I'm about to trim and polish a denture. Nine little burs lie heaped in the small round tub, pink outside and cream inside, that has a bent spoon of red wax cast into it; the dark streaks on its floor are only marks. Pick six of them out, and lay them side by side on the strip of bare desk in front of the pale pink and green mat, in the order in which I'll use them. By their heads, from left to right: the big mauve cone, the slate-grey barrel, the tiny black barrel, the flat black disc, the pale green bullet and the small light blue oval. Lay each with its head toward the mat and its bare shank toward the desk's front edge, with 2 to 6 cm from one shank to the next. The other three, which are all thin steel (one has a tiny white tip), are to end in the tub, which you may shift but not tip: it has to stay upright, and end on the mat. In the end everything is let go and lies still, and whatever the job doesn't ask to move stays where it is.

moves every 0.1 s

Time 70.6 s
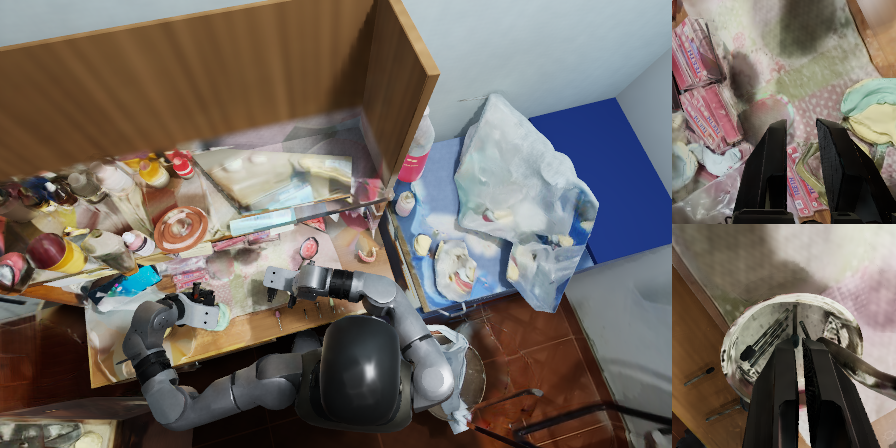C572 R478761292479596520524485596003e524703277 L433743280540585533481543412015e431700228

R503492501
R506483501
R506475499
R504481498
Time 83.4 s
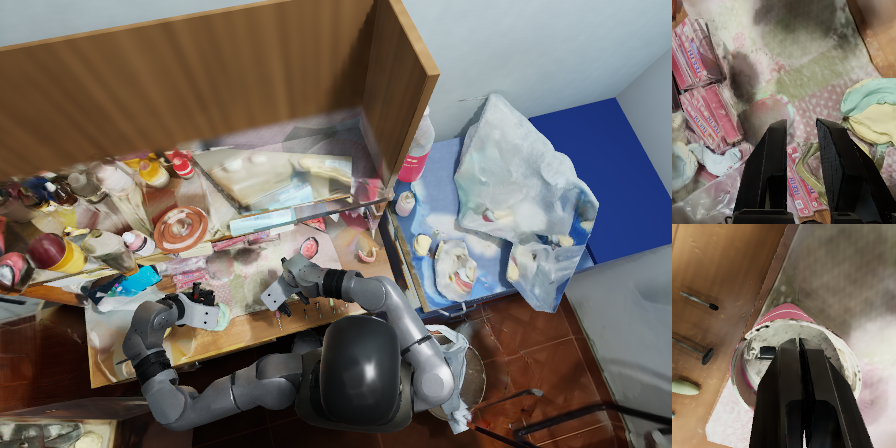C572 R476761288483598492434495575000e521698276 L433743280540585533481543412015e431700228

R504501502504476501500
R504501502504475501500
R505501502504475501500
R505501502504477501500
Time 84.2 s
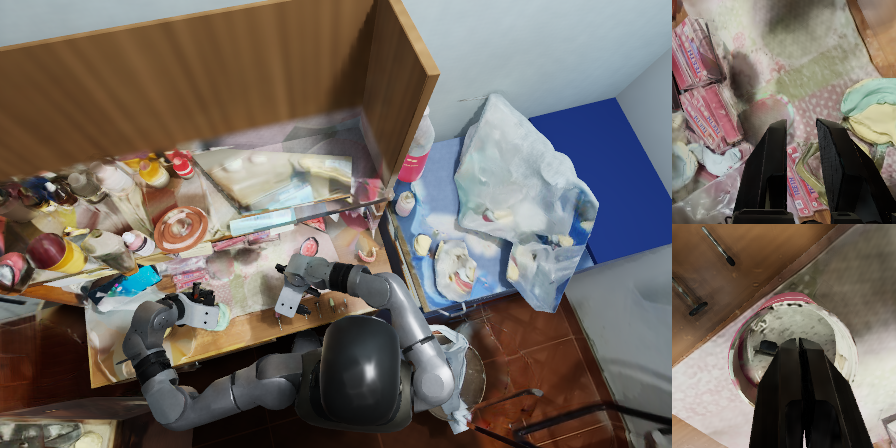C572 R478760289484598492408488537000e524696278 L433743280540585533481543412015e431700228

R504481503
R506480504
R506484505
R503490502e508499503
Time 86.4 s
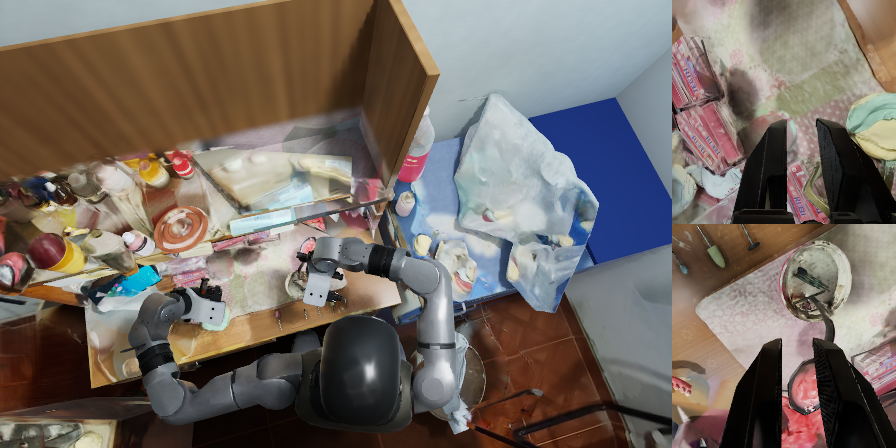C572 R492739293475597493404477518015e544683282 L438744282544586526476540412015e430699231

R530502498503486505500e536506499 L527508507493509495500
R527504495503485505500e533509497 L529511505494508497500
R527502497503486506500 L534512507496509500500
R529500498504485506500 L538513510497511502500
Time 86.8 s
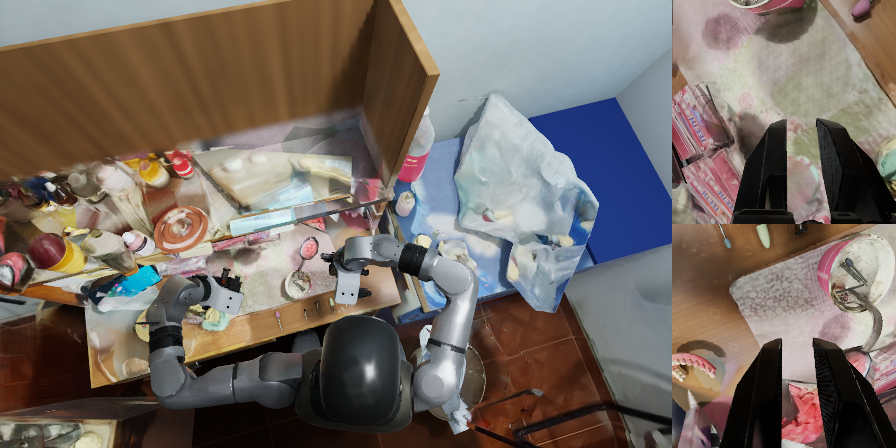C572 R504740294470595494405470504015e557684281 L449747286549585517466536413015e430697238

R528501497504485506500 L538515506497511505500
R528502497504485506500 L538515503497510506500
R528502497504485506500 L538515501497510507500
R518501497503489504500 L526511500498507505500
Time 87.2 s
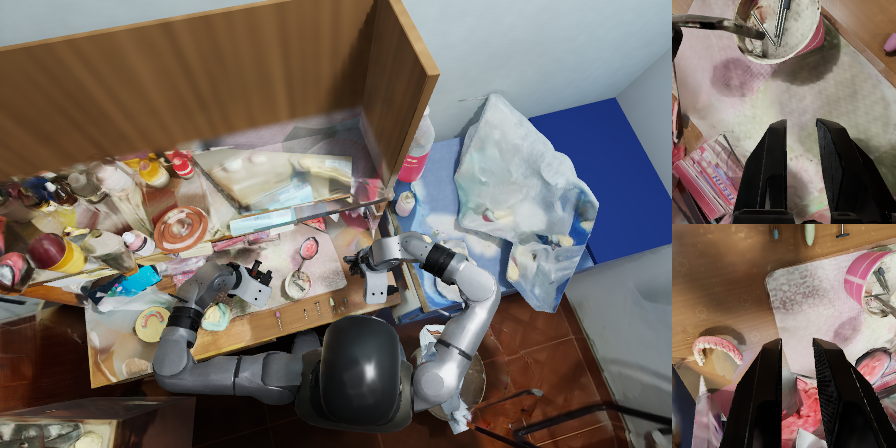C572 R515741295465594494407465487015e567685277 L463750290546588510453534419015e430695245

R519501498503489504500 L525512492497507505500
R523501499504489506500 L529510489497508505500
R530501500505488506500 L538507490498511506500
R519500499503490504500 L524507490497507505500
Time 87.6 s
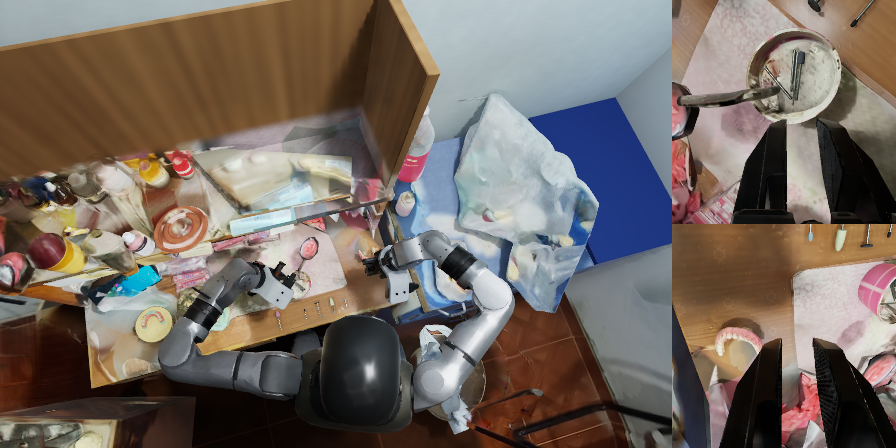C572 R524741295460592494412460475015e574687273 L474751288544590504444531423015e431699249

R519500499503490504500e511511492 L516512490497505505500
R521501500504490505500e512513491 L511513492498504505500
R525500501505490505500 L515511496500505504500
R520498502505491504500 L511510496500505504500
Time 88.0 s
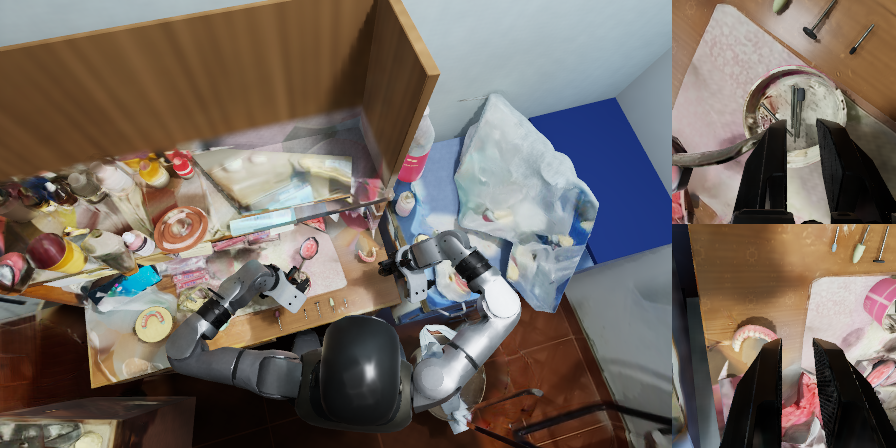C572 R533742296456590494417457464015e578691270 L480755286541591500439527425015e432704252

R516499501503492503500 L506506498500503503500
R513499501503494502500 L501503499
R511499500503495502500
R508499500502496502500
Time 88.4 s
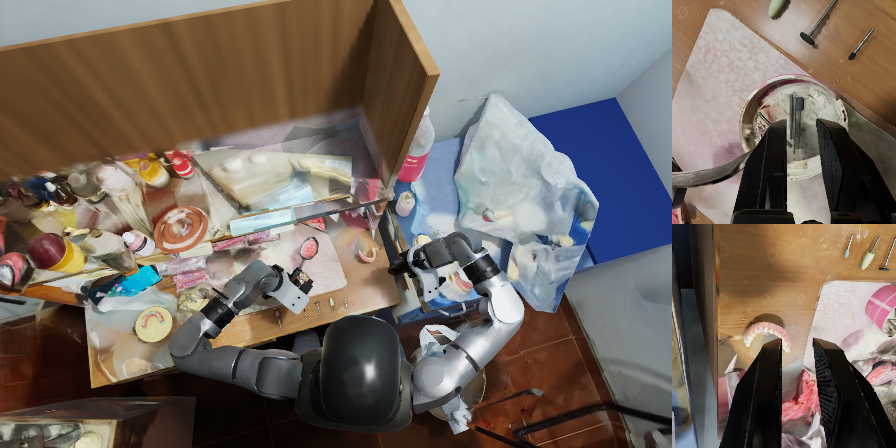C572 R538742296454589494421456458015e580692269 L480756285539592498438525426015e432706253

R506499499501496501500
R505500499501497501500e502494497
R505500499500497502500e502493497
R505502498
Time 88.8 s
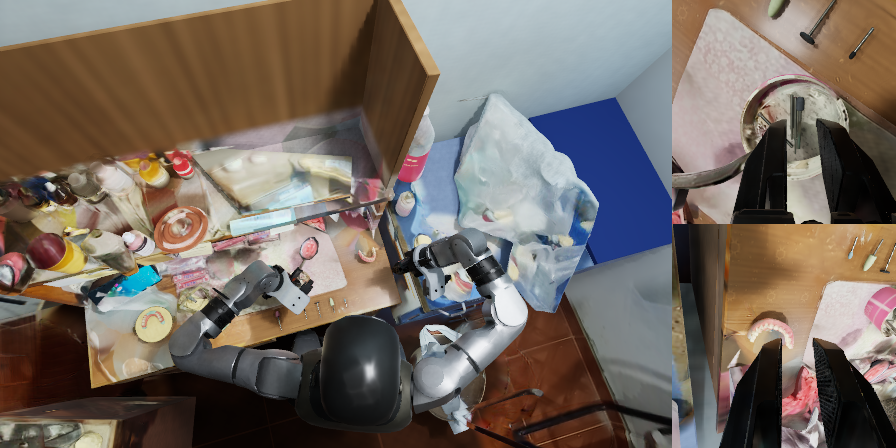C572 R540742297453588494423456455015e580691268 L481756285539592499437525427015e432706253

R504503497500497501500
R503501498
hold
hold
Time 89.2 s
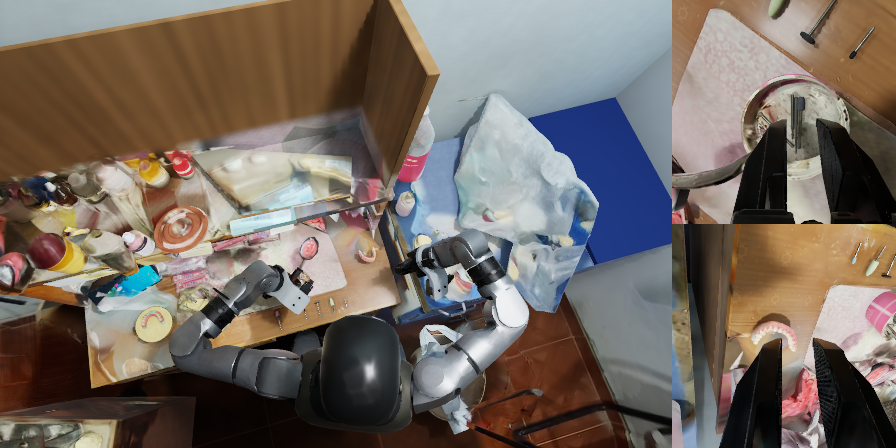C572 R541742297453588494423456453015e581691267 L481756286539592499437526427015e432706253

R498500498
R498500498
R498500498
hold
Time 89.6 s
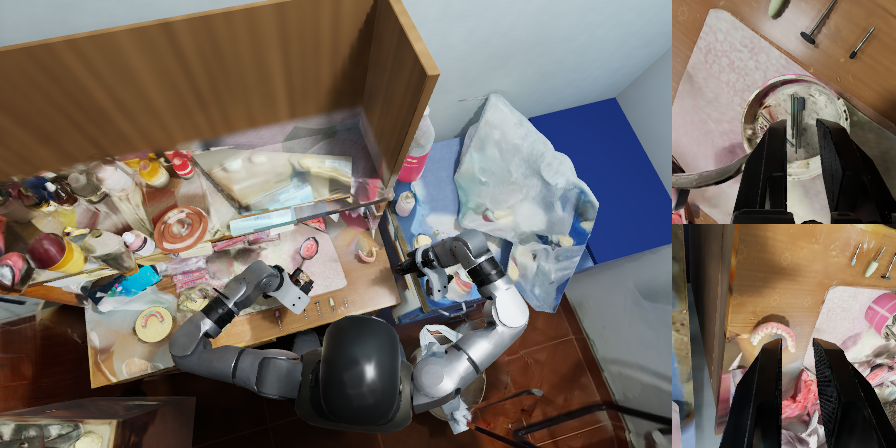C572 R541742297453588494424456453015e581691267 L481756286539592499437526427015e432706253

hold
hold
hold
hold
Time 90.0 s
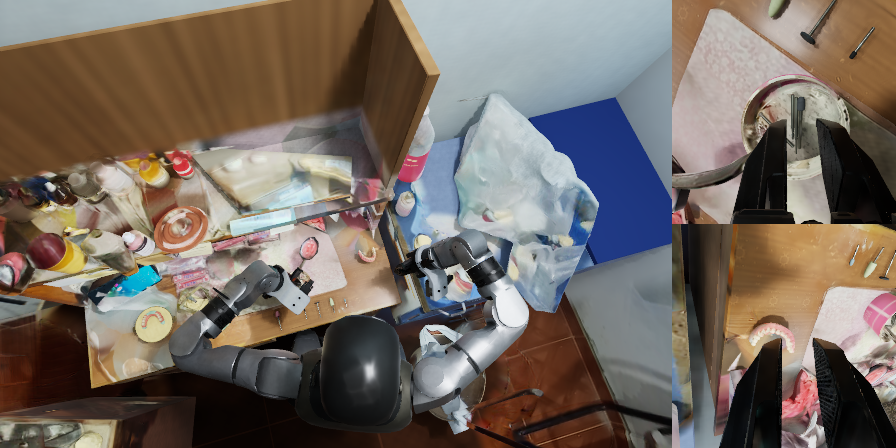C572 R541742296453588494424456453015e581691267 L481756286539592499437526427015e432706253

hold
hold
L501502500
L501504500
L501505501
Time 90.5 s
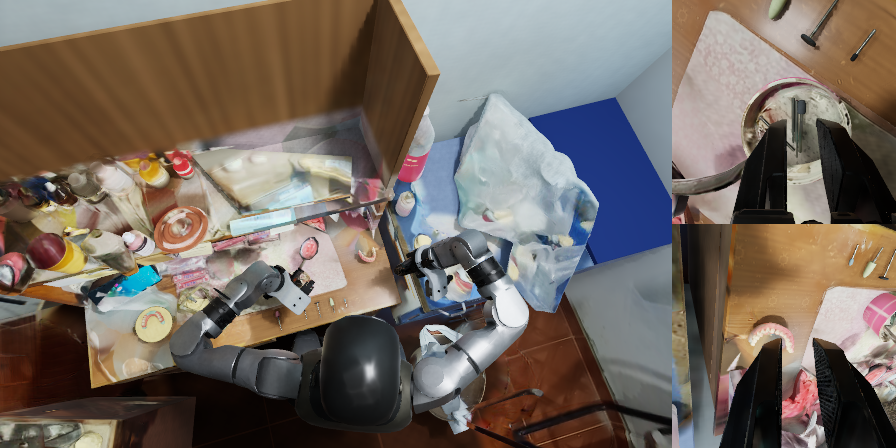C572 R541742296453588494424455453015e581691267 L481757285539592499437526427015e432707253

L501505501
L500506502
L500506501
L501506501
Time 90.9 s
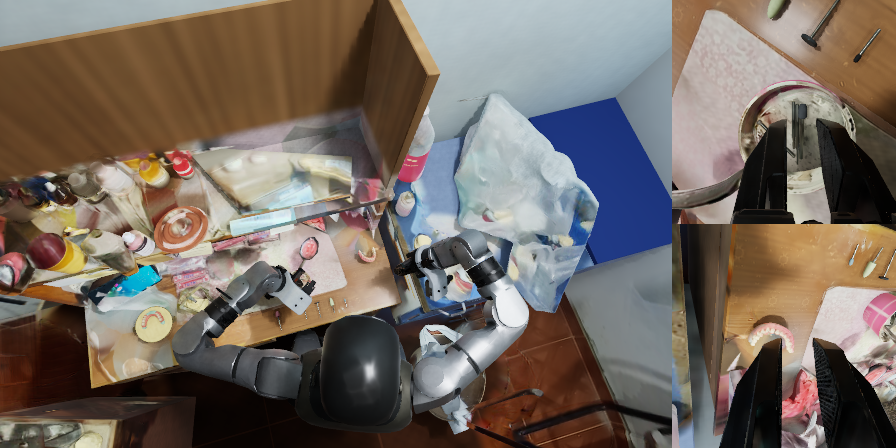C572 R541742296453588494424455453015e581691267 L482758286539592499437526427015e433709253

L501505501
L501506501
L501506501
L500505501
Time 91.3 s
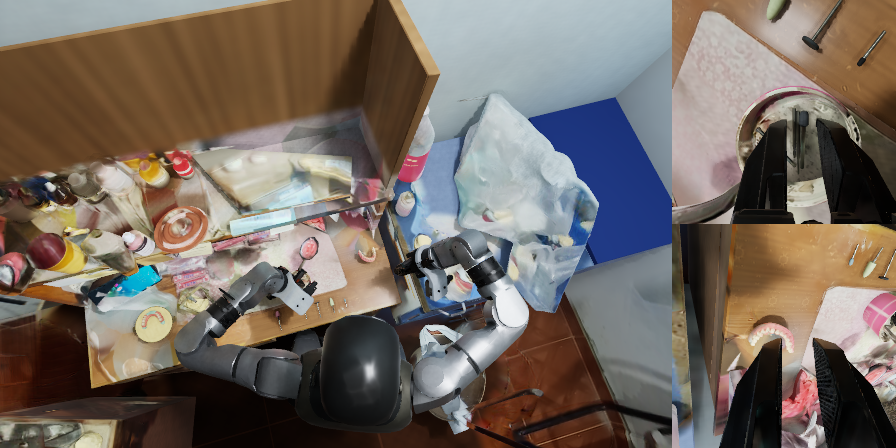C572 R541742296453588494424455453015e581691267 L483760286539592499437526427015e433710254

L499503501
hold
hold
hold
L500502501500499500484
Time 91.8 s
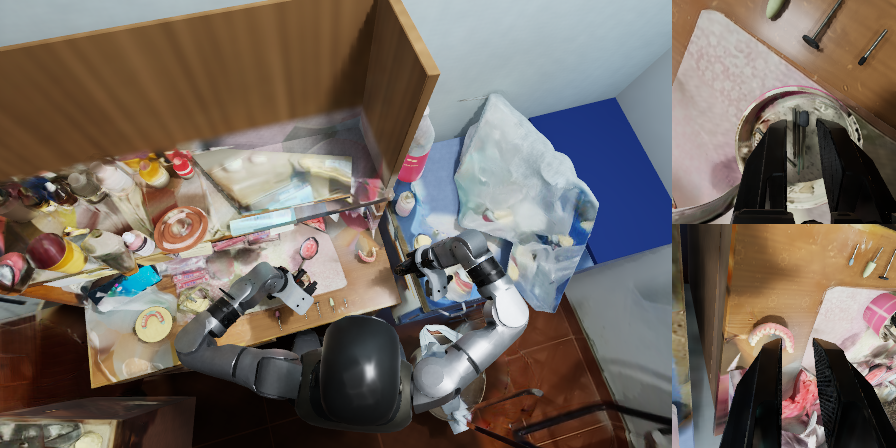C572 R541742296453588494424455453015e581691267 L482761286539592499437526427010e434710254

L499502501500499500484
L500497500
L500492499
L500483499
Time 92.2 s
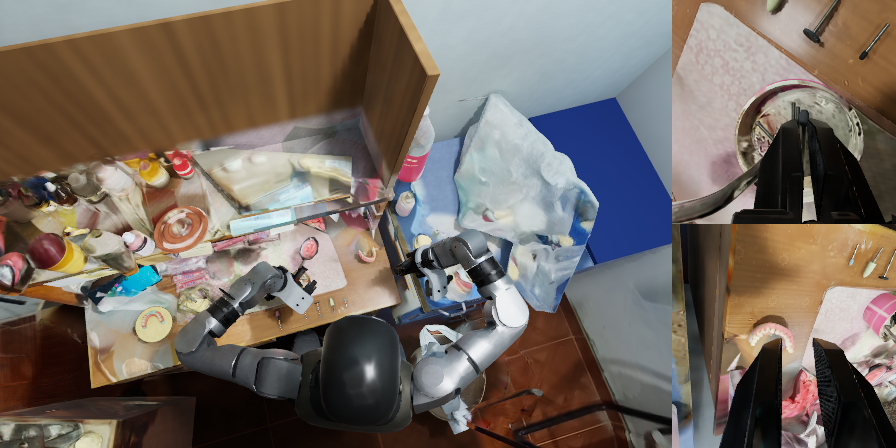C572 R541742296453588494424455453015e581691267 L482760286538593500437525427004e433710254

L502474499
L503480499
L503489499
L502495499
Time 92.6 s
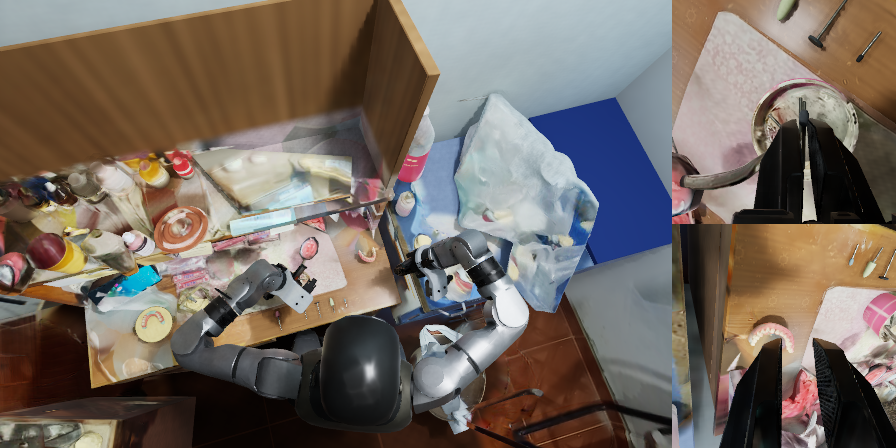C572 R541742296453588494424455453015e581691267 L482755286538592500437526426004e433707254

L501497499
L501497499
L501497499
L501498499
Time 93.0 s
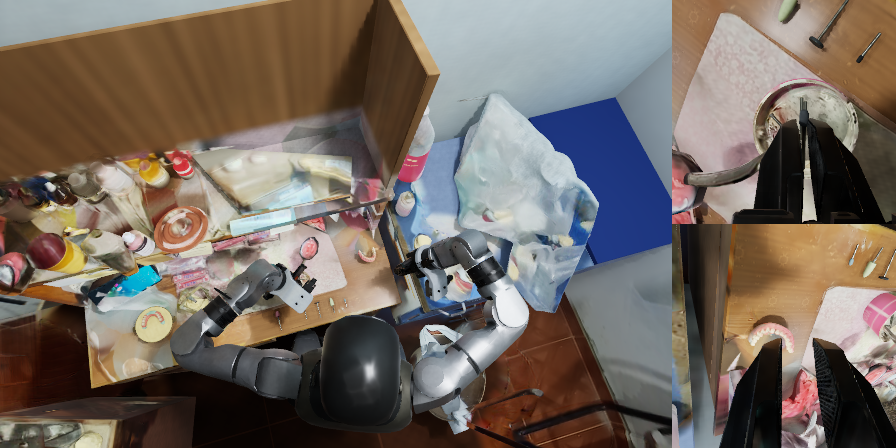C572 R541742296453588494424455453015e581691267 L482754286538592500437526426004e433707254

hold
hold
hold
L496500495503497499497
L492501490506495498497
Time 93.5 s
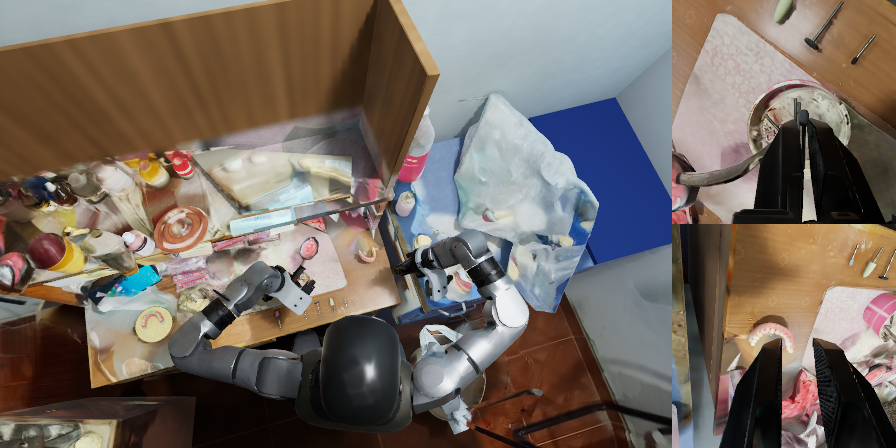C572 R541742296453588494424455453015e581691267 L482754285539592500438526426004e432706253

L492499490511492496497
L497495496515490493497
L499493500518490492497
L500491505520490492497
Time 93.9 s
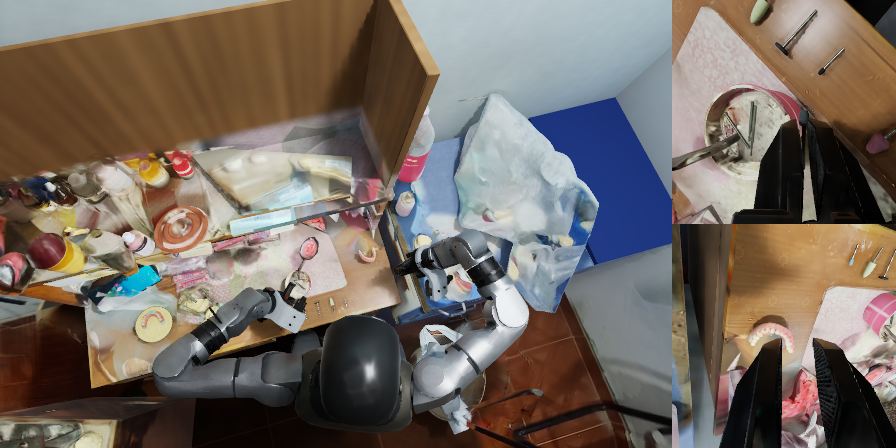C572 R541742296453588494424455453015e581691267 L478757278542590512450534421004e430696242

L497492508522490493497
L494495504520490494497
L493500499518491494497
L495502495516492493497
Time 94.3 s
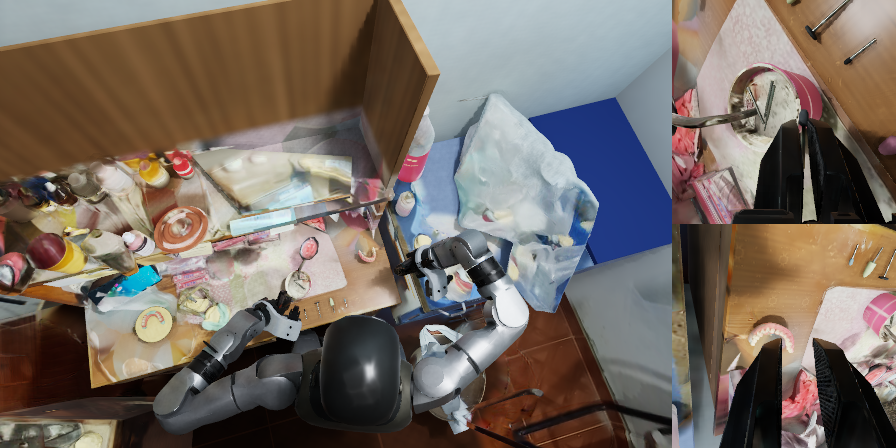C572 R541742296453588494424455453015e581691267 L477755279547578541468559426004e432701225

L497503496499478486497
L499503496482464477497
L501503496470454469497
L503503494466451466497
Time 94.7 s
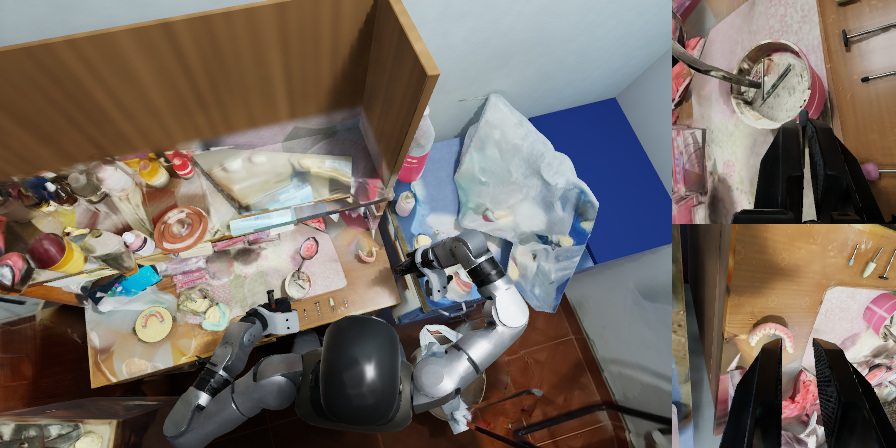C572 R541742296453588494424455453015e581691267 L476755280547572551519548414004e436707217

L503504493465451466497
L502505491464452466497
L502506490464453467497
L502506490464453467497
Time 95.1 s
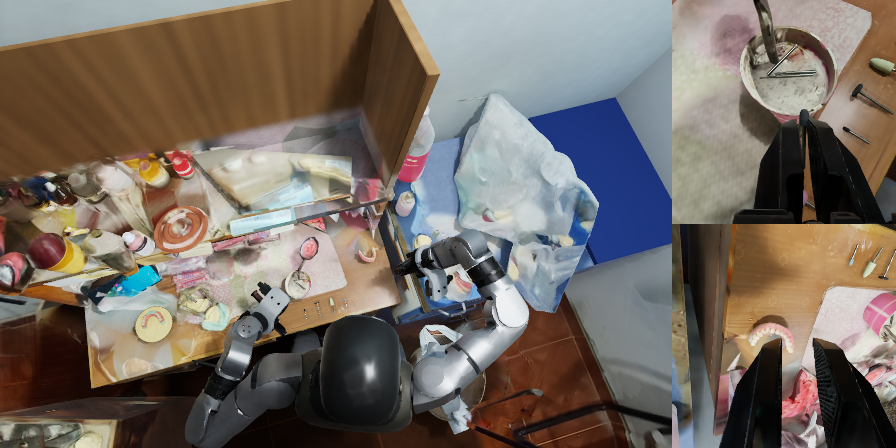C572 R541742296453588494424455453015e581691267 L476753283546570554578496438004e442719216

L504506487463455466497
L505506484463456466497
L503514474470469480497
L499515474480477493497
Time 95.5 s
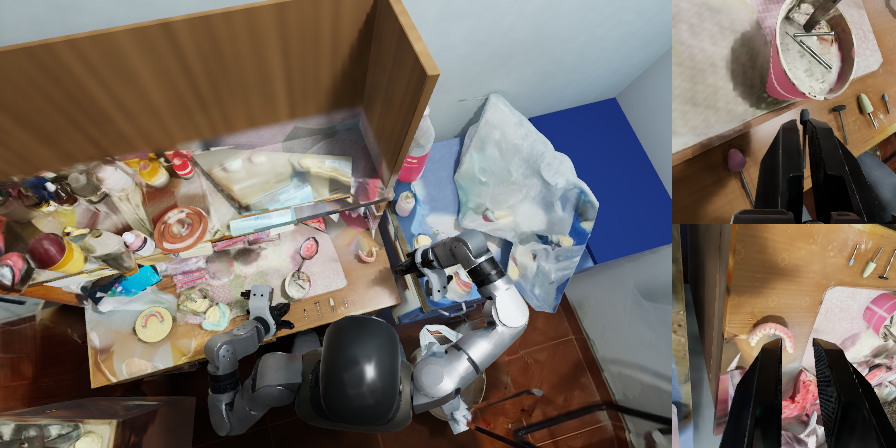C572 R541742296453588494424455453015e581691267 L475755281543574552590458486004e449730220

L500517484489481501497
L502517490493485504497
L503515493495490504497e506496488
L501515494496495503497e502495491
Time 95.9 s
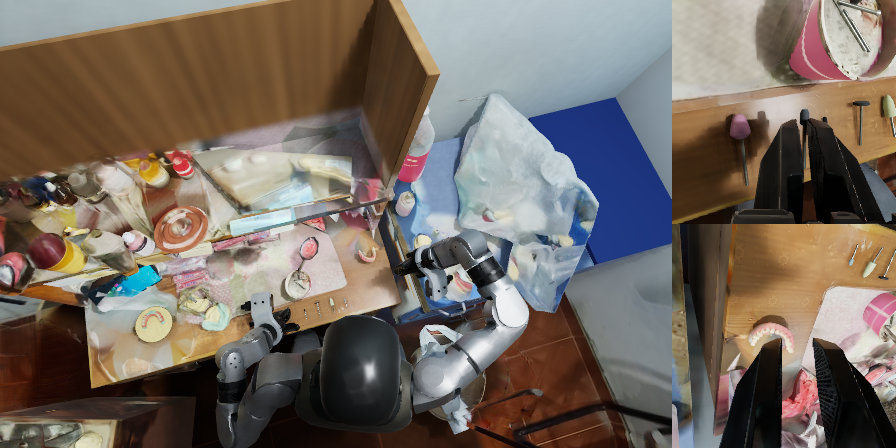C572 R541742296453588494424455453015e581691267 L474761278529580552591461510004e453729214

L503513496
L504512497
L503511496
L503510495
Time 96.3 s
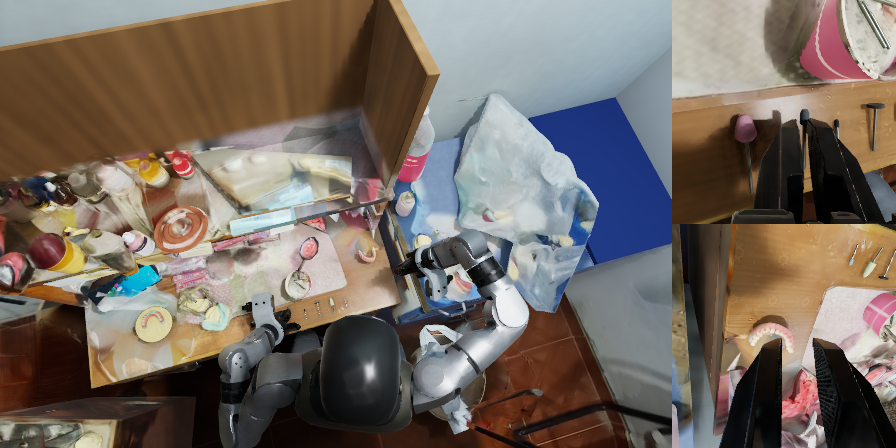C572 R541742296453588494424455453015e581691267 L474764278528581552591461511004e454729213

L503509495
L504509495
L504509495
L504509495e500497497
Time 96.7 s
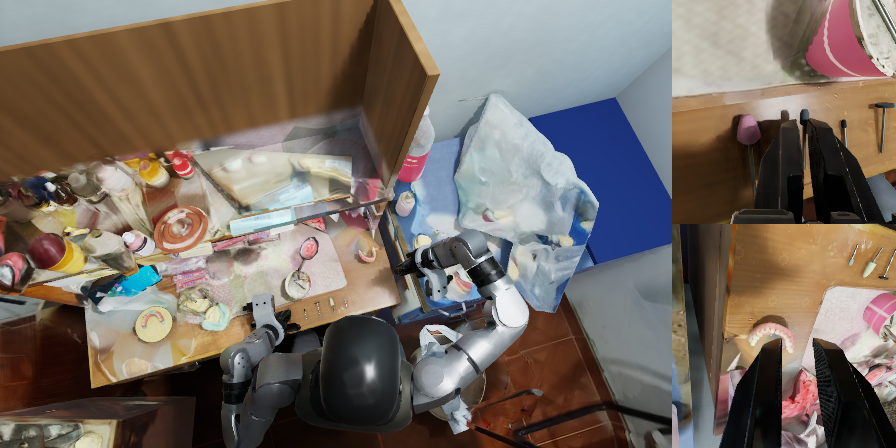C572 R541742296453588494424455453015e581691267 L474766278528581552591461511004e455730213

L504507495e498496497
L503505496
L504503496
L504503495
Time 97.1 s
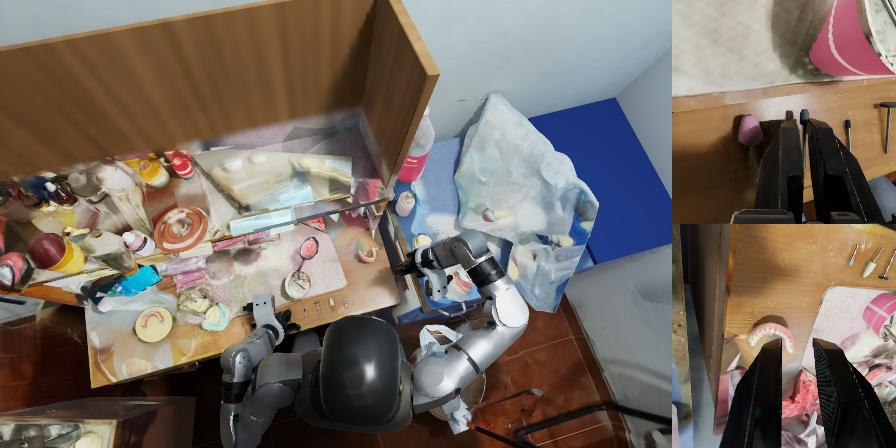C572 R541742296453588494424455453015e581691267 L473767278528581552591461511004e454729212

L504503495
L503503495
L503502497
L502501498
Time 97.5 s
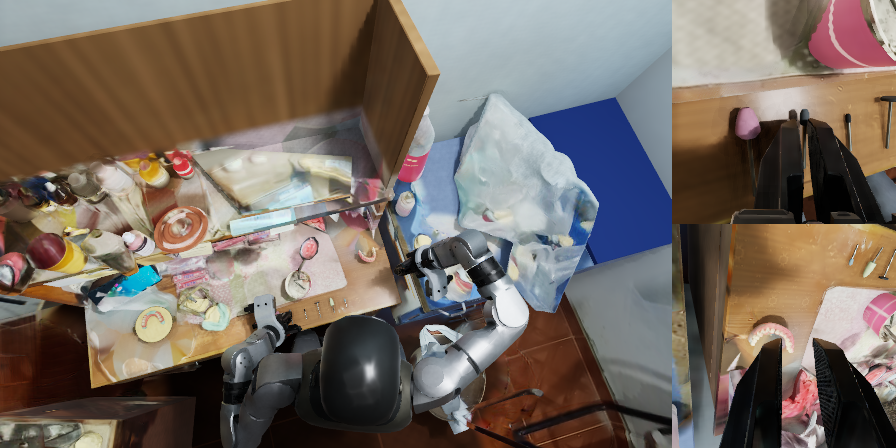C572 R541742296453588494424455453015e581691267 L474767277528581551591461511004e454729212

hold
hold
hold
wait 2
L500499500500500500514
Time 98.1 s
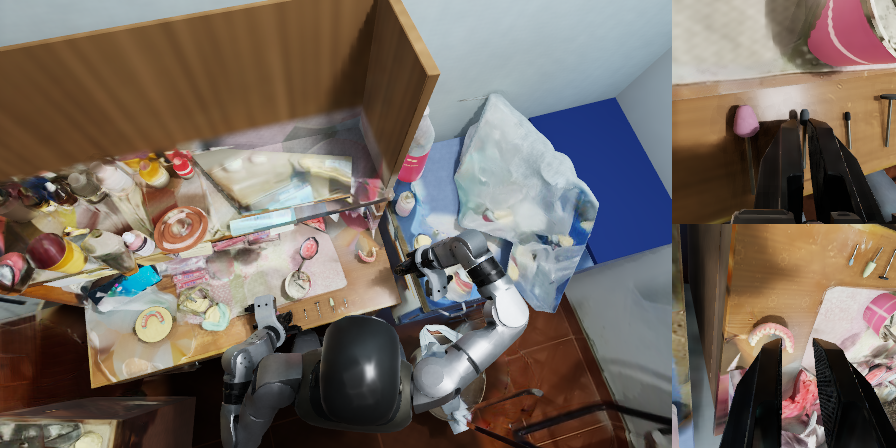C572 R541742296453588494424455453015e581691267 L474767277529581551591461511005e454728212

L500499500500500500506
L500494500
L500488500
L501478500
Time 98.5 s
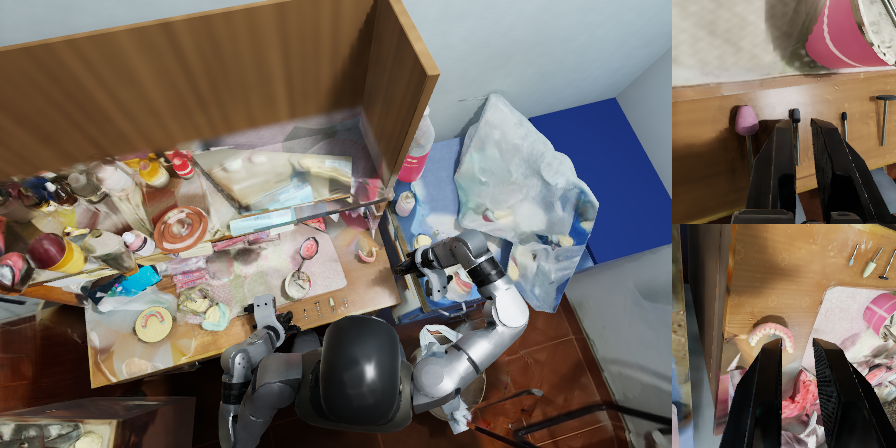C572 R541742296453588494424455453015e581691267 L474765277527582550592462512009e452727212

L501472500
L502468501
L503468501
L503479502501499497500
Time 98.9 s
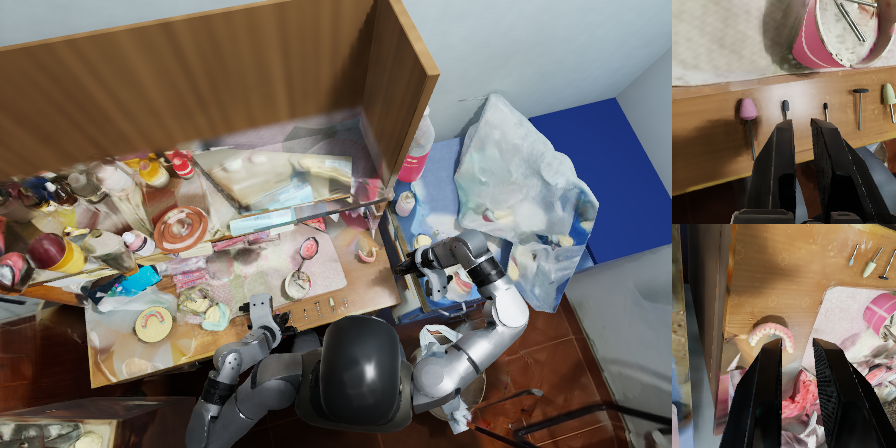C572 R541742296453588494424455453015e581691267 L473756275526584548593465510009e441715213

L506488506503497495500
L503494507503497496500
L501498503
L500499502
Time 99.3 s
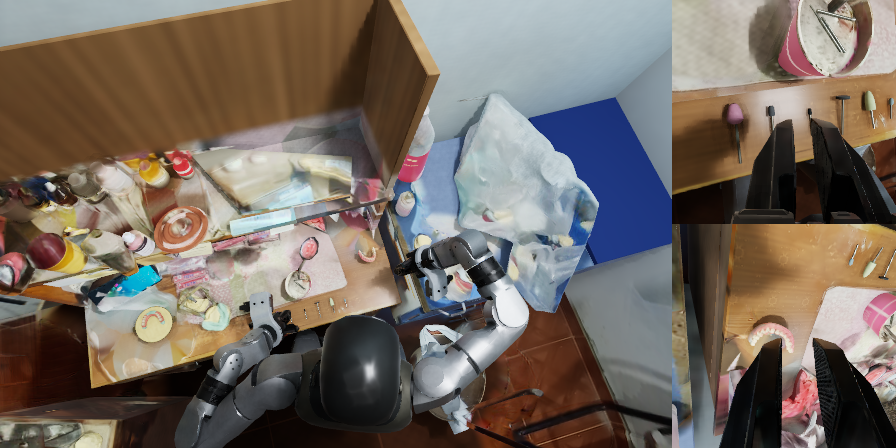C572 R541742296453588494424455453015e581691267 L474754276528581551592461511009e439711214

hold
hold
hold
hold
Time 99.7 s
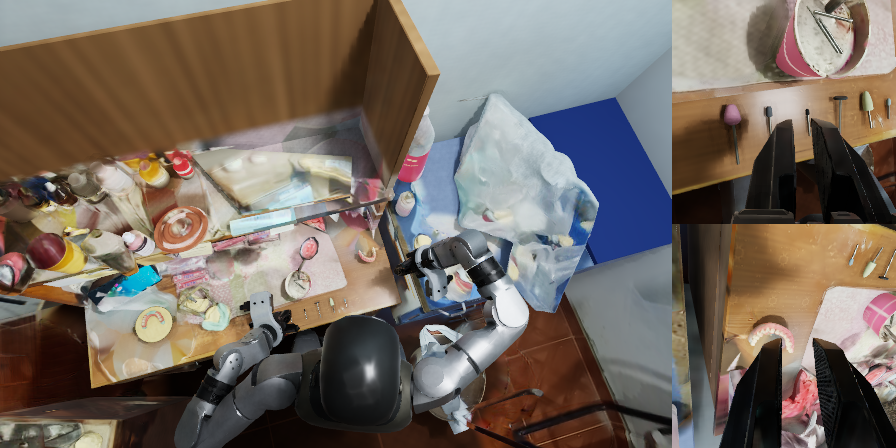C572 R541742296453588494424455453015e581691267 L474754277529581551591461511009e439711214

hold
hold
hold
hold
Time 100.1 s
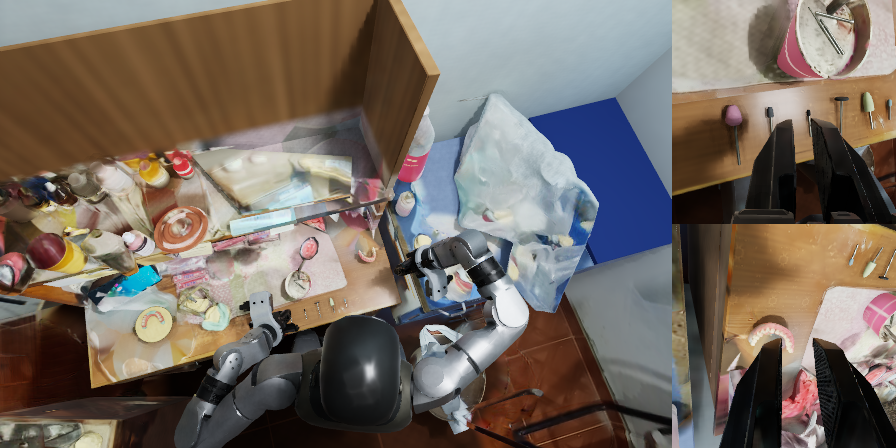C572 R541742296453588494424455453015e581691267 L474754277528581551591461511009e439711214

hold
hold
hold
hold
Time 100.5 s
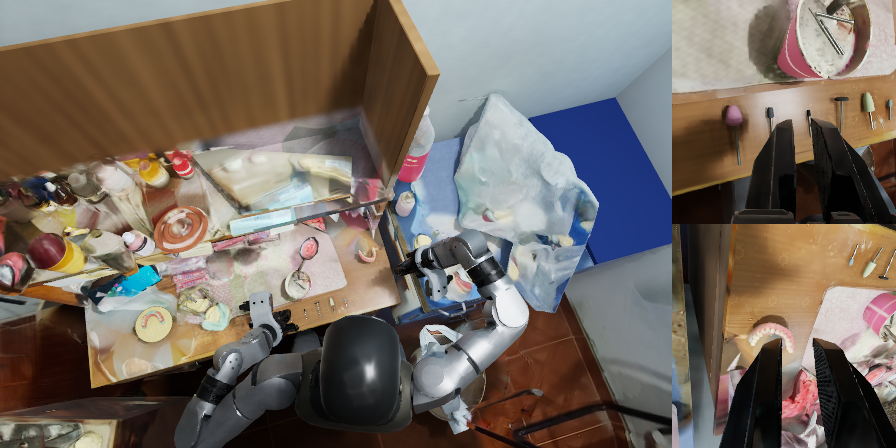C572 R541742296453588494424455453015e581691267 L474754277528581551591461511009e439711214

hold
hold
hold
hold
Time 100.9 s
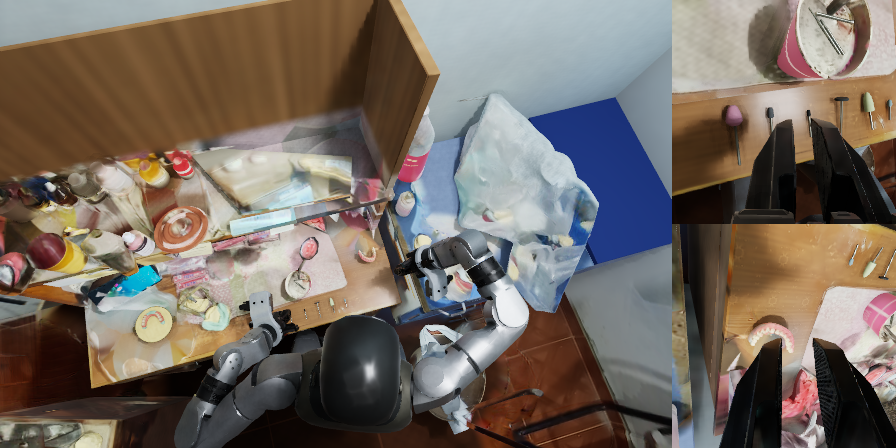C572 R541742296453588494424455453015e581691267 L474754277528581551591461511009e439711214

done
